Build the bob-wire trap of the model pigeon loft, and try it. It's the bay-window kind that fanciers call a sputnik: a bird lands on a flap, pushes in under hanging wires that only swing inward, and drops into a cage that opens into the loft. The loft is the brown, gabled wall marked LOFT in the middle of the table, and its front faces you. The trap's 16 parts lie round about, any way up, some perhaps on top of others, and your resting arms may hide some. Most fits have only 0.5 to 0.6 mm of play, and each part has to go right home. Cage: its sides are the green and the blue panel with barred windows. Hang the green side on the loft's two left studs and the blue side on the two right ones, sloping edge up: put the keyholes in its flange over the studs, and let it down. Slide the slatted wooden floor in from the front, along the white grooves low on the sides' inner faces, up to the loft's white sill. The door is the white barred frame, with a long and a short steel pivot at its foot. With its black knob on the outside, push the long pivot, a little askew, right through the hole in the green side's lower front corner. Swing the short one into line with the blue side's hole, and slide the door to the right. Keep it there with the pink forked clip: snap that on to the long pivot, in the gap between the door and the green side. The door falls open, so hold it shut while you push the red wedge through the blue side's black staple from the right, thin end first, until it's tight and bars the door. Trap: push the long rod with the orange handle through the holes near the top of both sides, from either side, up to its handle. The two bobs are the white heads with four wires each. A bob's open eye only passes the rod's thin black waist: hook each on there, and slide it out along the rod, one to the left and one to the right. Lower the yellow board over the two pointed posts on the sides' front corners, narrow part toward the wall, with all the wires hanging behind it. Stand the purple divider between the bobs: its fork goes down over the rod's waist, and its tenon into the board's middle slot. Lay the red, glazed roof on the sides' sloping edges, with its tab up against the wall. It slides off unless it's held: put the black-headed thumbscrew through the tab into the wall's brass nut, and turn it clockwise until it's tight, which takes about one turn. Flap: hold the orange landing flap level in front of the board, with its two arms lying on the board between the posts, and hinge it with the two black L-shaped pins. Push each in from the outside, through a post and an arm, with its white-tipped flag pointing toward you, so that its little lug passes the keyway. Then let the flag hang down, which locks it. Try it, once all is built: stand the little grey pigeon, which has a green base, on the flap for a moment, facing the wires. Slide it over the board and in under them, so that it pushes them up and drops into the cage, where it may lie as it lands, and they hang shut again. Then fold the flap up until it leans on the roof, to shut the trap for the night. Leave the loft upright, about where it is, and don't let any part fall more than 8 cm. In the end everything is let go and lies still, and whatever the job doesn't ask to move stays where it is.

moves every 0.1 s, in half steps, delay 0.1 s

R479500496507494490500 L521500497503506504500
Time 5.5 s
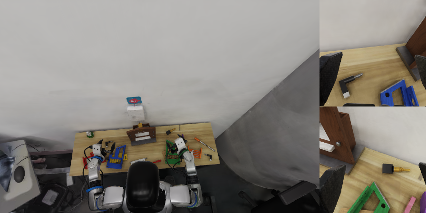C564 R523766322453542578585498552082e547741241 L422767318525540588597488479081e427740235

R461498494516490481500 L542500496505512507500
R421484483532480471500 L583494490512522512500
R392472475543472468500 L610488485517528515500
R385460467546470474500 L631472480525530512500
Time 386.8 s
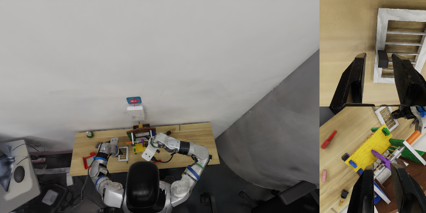C564 R485735304458591502420462547017e548697287 L434796304506600500600494504027e424731269

hold
hold
L500486500
L500472500
L504464500
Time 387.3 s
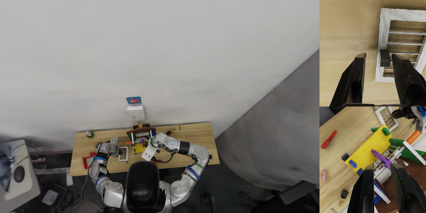C564 R485735304458591502420462547017e548697287 L433794304505600500600495504027e424731269

L500464500
L501476498
L501488498
hold
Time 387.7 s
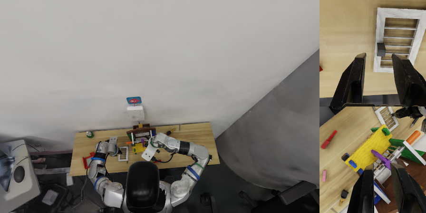C564 R485735304458591502420462547017e548697287 L433790304506600500600494504027e423730268

hold
hold
L506496514512498495522
L512494530525496490522
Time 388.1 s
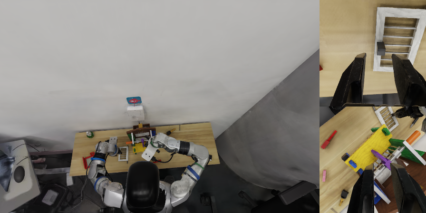C564 R485735304458591502420462547017e548697287 L433790304506600501600494504036e422731266

L514488558548492488513
L509482576566488488500
L502474577580488493500
L496466572589490497500
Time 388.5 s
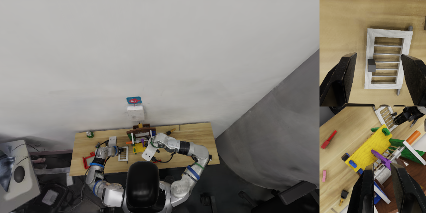C564 R485735304458591502420462547017e548697287 L436790312513594531598484507049e421733257

L492458538594494504500
L494452513598496509500
L500456460585498513500
L502462420572498516500
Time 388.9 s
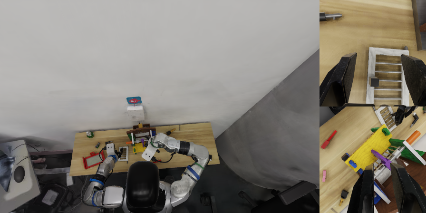C564 R485735304458591502420462547017e548697287 L433788309507569572599485505049e421736237

L503472408550500516500
L510484413531500513500
L507496432515500510500
L511502443508502506500
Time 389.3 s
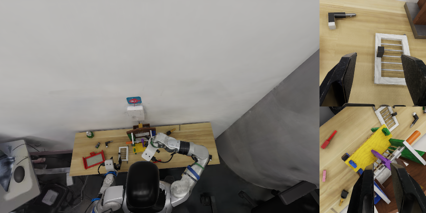C564 R485735304458591502420462547017e548697287 L432785294499552586599492506049e426734221

L510506462
L511504479
L511504487
L512506486
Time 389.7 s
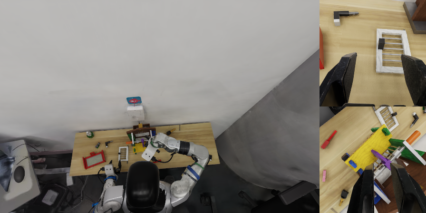C564 R485735304458591502420462547017e548697287 L432785292498550587600493506049e428733218

L512506486
L512506486
L509504491
L505502494
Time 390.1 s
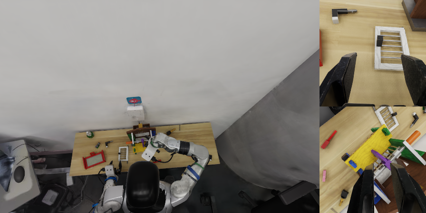C564 R485735304458591502420462547017e548697287 L433785290499550586600493505049e428733218

L504502497
hold
hold
hold
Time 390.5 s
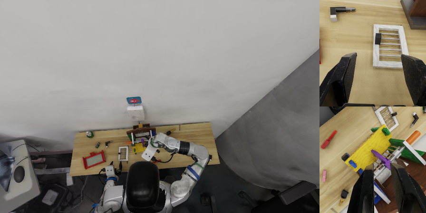C564 R485735304458591502420462547017e548697287 L434786290500551586600493504049e428734218

hold
L500510518500498500480
L499520538502498501480
L498532544499498502487
L497534538
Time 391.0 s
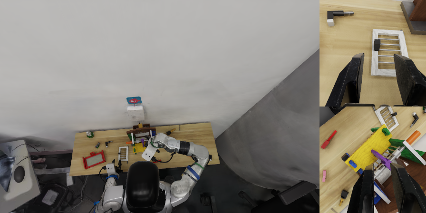C564 R485735304458591502420462547017e548697287 L434787296499548588600493505030e429736221

L496532530
L496522516
L496516512
L497514514
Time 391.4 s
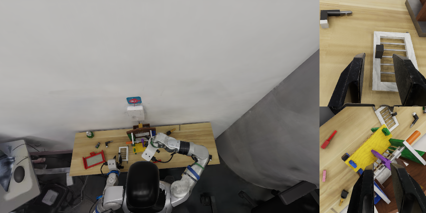C564 R485735304458591502420462547017e548697287 L434791300499550587600494505029e430740227

L498514517
L498512513
L497510510
L498510513
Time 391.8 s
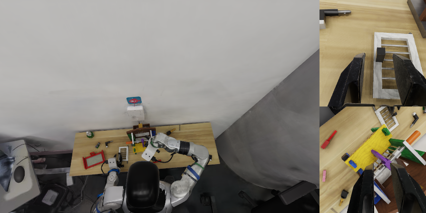C564 R485735304458591502420462547017e548697287 L434793303499550587600494505029e431741229

L499510515
L497510514
L498506508
L498504504
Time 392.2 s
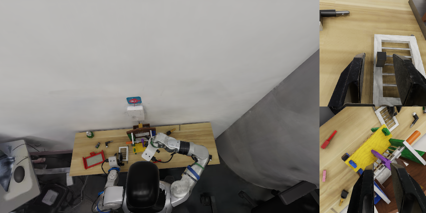C564 R485735304458591502420462547017e548697287 L434794305499550586600494505029e431742231

L499502502500500500471
L499502502500500500471
L498500504503500499484
L500498504503500499491
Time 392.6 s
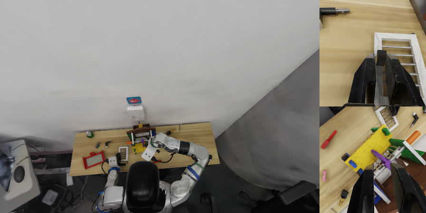C564 R485735304458591502420462547017e548697287 L434795304499550586600494505010e432742231

L501500503500498500491
L499500502500498500491
hold
hold
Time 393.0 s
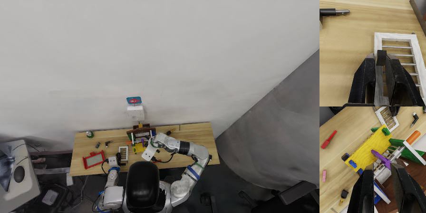C564 R485735304458591502420462547017e548697287 L434795305499550587600494505010e432742231

hold
hold
R496522498501496516540 L498478499
R495546497502494532540 L500456500
R487572487507490557534 L501442489502512510491
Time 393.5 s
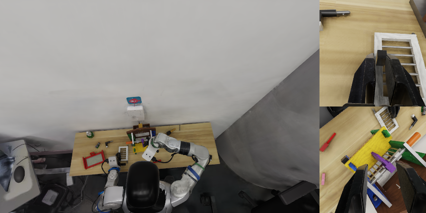C564 R485740303450587500424456548050e551702284 L434792304499550586600495505010e430741230

R478582478512488575515 L503444481505522521491
R479584461515494588505 L507450459508540542491
R483576449515500592500 L518458442509554558491
R505574445513520587500 L528458434514562567491
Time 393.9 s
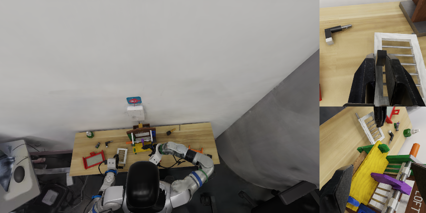C564 R482755299415552506456423546065e557717273 L433784297505549587598516485010e423733224

R521574444507536580500 L534466427514562570491
R544574452499550560500 L545470433523560567491
R554568462494554544500 L549472437531558567491
R550552471491546527500 L563474455546556561491
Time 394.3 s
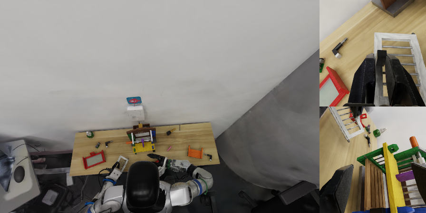C564 R488769292407514534505414550065e558729259 L439779285516544588572556459010e419726220

R538540474491536518500 L569476469555556556491
R521524479494518508500 L581482489562556546491
R507512481494506504500 L590488498563556540491e524548523
R498506481 L600494510564556534491e528556538
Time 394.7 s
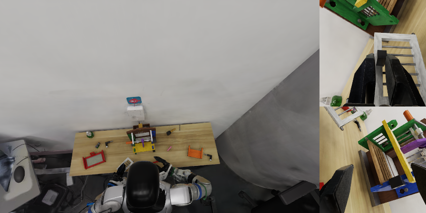C564 R494773291413508549520416550065e557732253 L453774285536517592538587469010e421730222

R495504479495496502500 L602498515562558533491
R495504479495496502500 L607500522562560533491
R495504479495496502500 L606500526561558535491
R496504485 L598502524555552534491
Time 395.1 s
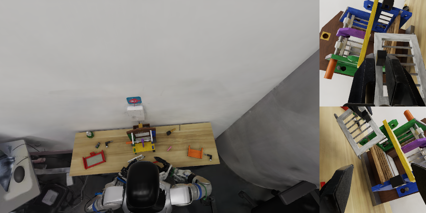C564 R493774289413509549520416551065e557732253 L474772292568490572512599503010e426739235

R496502489 L585504522550546534491
R499500493 L563504518539534526491
L547502514530526520491
L522504504515512510491
